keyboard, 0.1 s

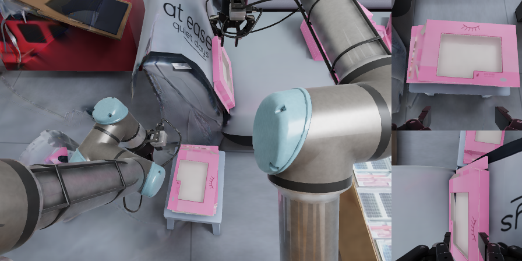R 107 541 671, 0 100 0, -100 0 1, 42. L -140 777 342, 25 97 -2, -7 0 -100, 88. Camera 758, -1 86 52, 100 1 0

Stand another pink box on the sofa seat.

R> d13 s11 j2 x1
